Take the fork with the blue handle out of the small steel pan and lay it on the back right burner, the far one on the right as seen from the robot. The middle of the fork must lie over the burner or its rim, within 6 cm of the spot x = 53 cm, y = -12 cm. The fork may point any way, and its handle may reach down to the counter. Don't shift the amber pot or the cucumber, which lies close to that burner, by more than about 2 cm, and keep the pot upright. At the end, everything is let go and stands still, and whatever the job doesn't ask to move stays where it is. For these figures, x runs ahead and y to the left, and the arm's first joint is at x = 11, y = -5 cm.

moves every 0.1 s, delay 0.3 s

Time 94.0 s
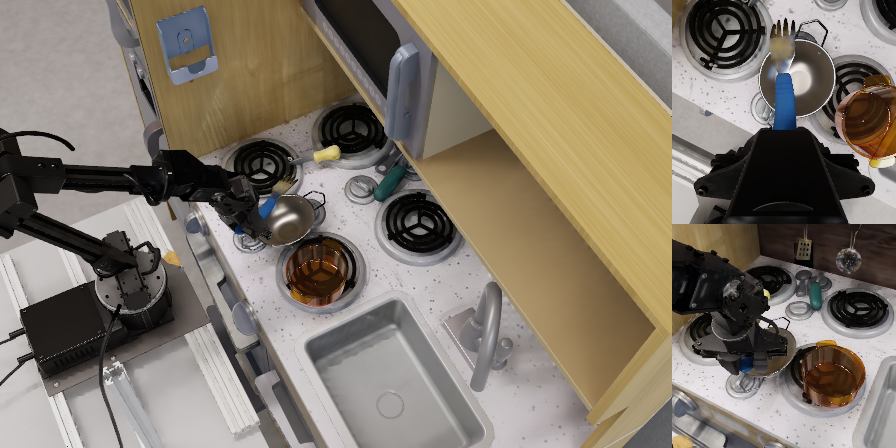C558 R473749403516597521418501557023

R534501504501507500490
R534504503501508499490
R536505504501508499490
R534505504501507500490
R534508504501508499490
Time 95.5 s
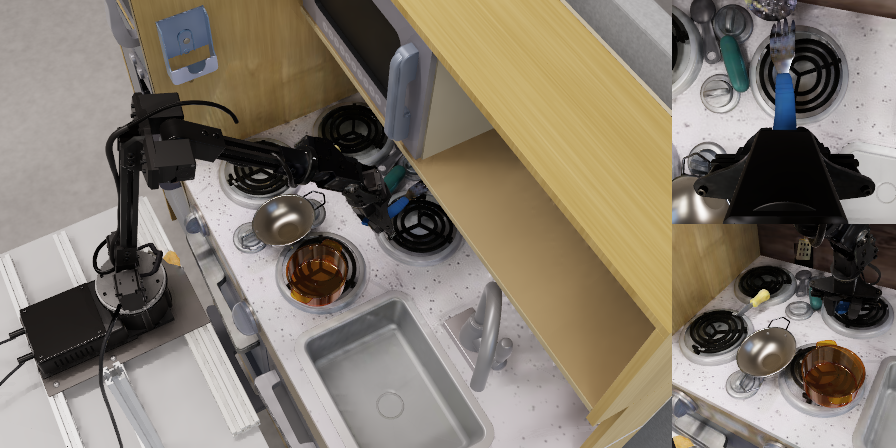C558 R519755409525595518439501579023

R509509500501504499490
R506506500
R505506500
R505507500
R505509499
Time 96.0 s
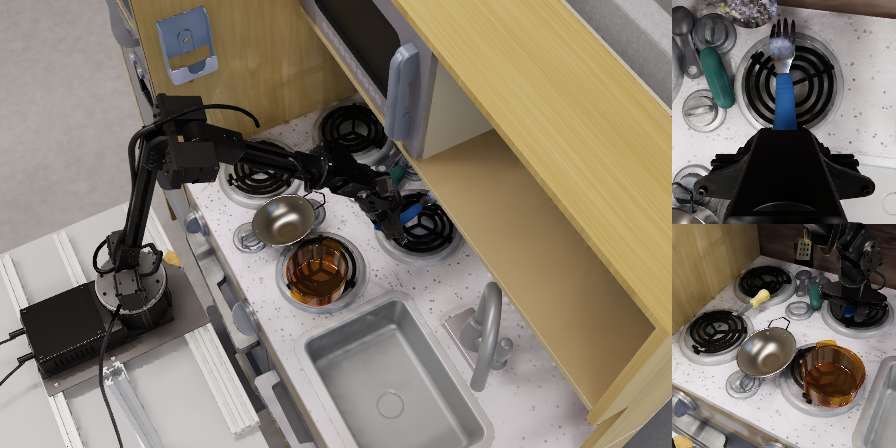C558 R523760410527595517443501582023

R505508499
R503506500
R502504500
R502502499
R502501499
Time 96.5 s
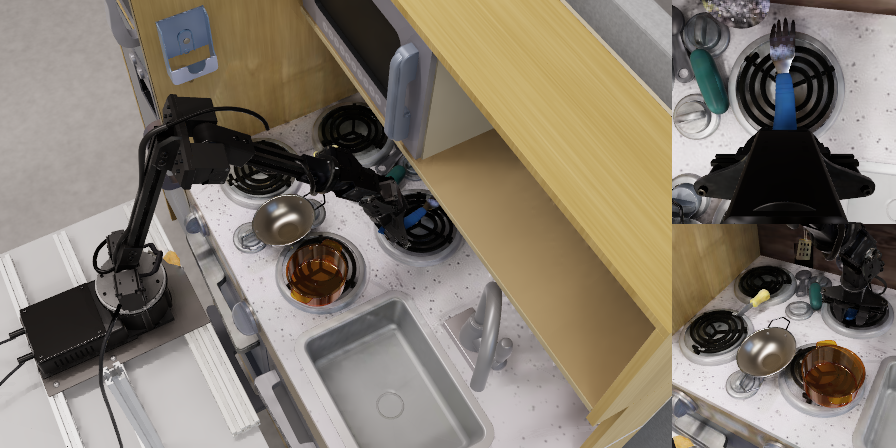C558 R525763410527595517444501583023

R501501500
R502501500
hold
hold
hold
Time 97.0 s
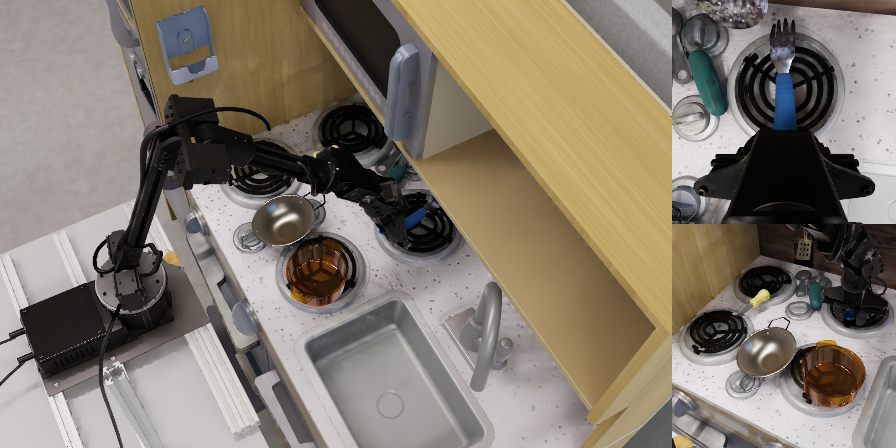C558 R525763410527595517445501583023

hold
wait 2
R500500500500500500519
R500501499500500500519
R500500500500500500515
hold
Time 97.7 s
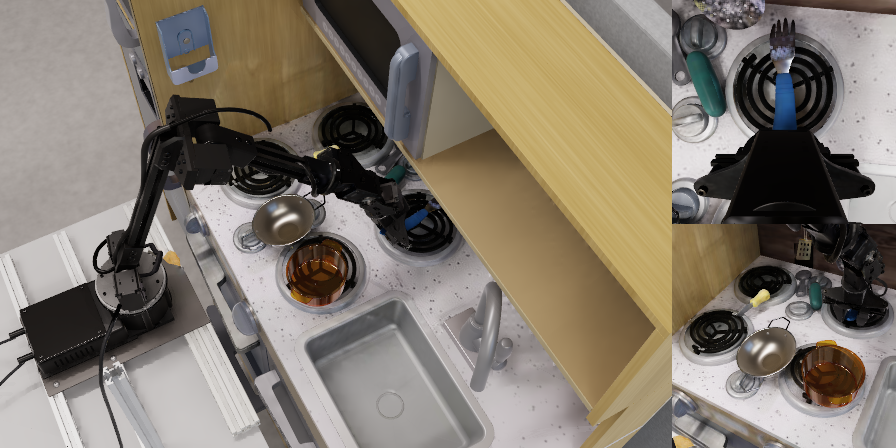C558 R525763410527595518445500584024

hold
hold
hold
R495493498500500500515
R491485497500500500515
R482477494499500501508
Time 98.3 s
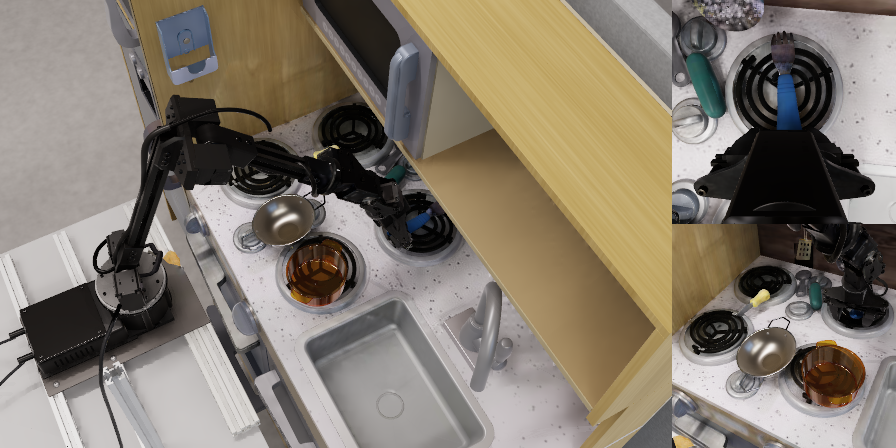C558 R526763410528594518445500584041

R474469493
R470470493
R470472493
R481484497
R493494500
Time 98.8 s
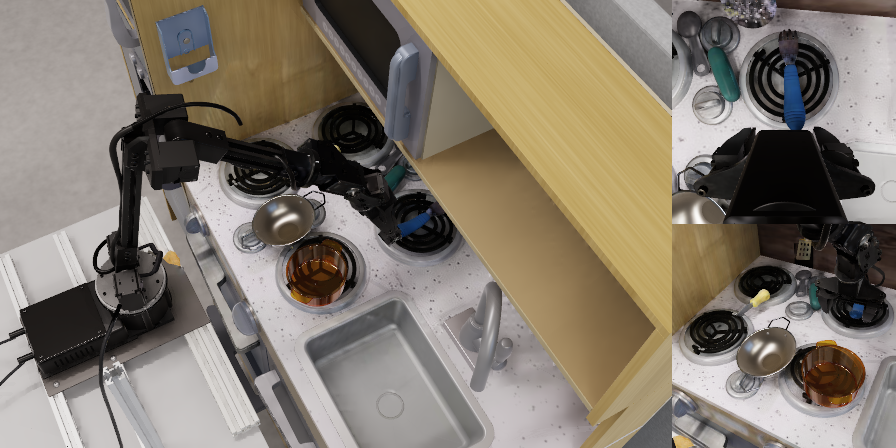C558 R519754408528594518445500584055

R496500501
R496502500
R496502500
R496501500
R497501501
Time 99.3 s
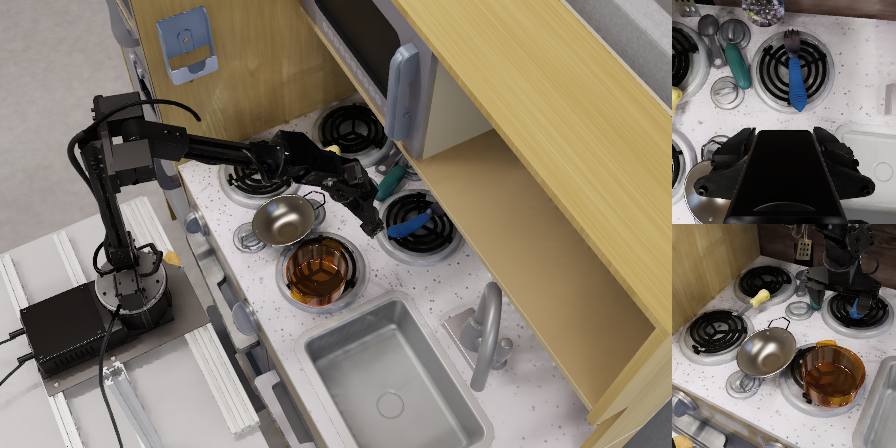C558 R514747407531593519446501584055

hold
hold
hold
hold
hold
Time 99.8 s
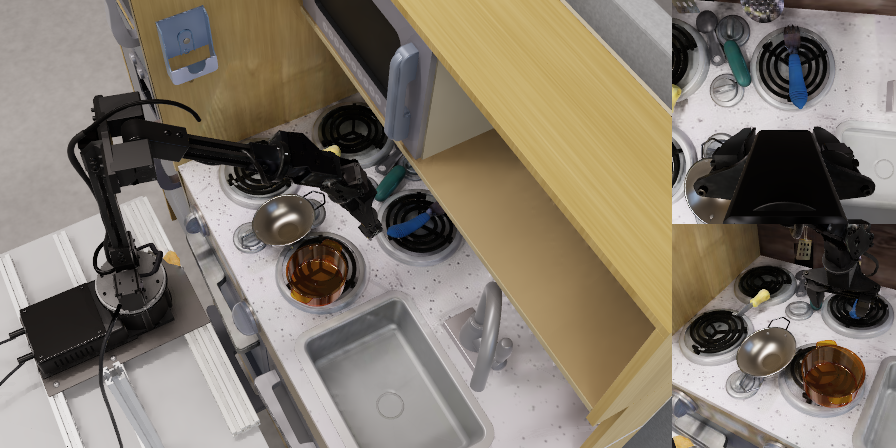C558 R514748406529594518446501584055

hold
hold
hold
hold
hold
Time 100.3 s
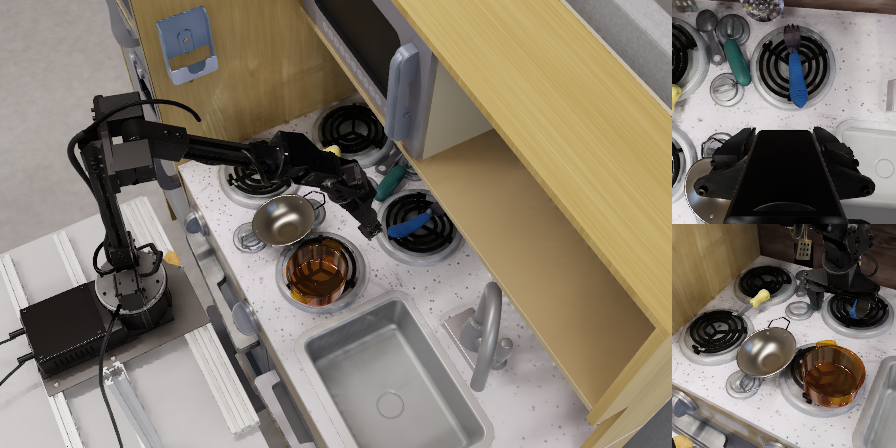C558 R513748406529594518446501584055

hold
hold
hold
hold
hold
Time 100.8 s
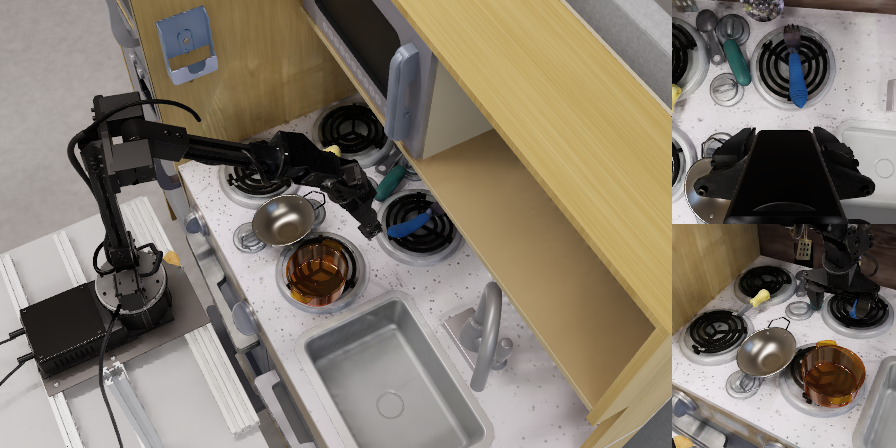C558 R513748406529594518446501584055

done
